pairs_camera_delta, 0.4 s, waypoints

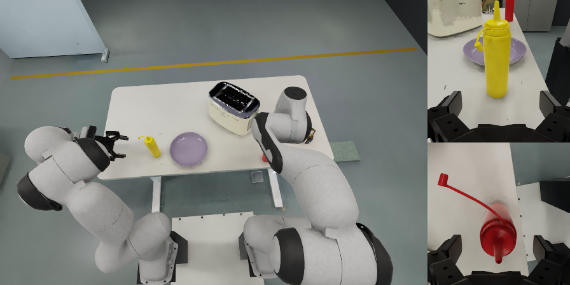R 264 3 986, 2 49 87, -12 87 -48, 78. L -419 22 1059, 93 13 33, 5 87 -49, 85. Camera 1036, -2 -48 -88

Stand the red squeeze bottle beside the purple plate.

R: position x=+1 y=+12 z=+20 rotation rx=+0.8 ry=+0.1 rz=-0.1 grip=-40 | L: position x=+0 y=-1 z=-1 rotation rx=+0.1 ry=-0.1 rz=+0.0
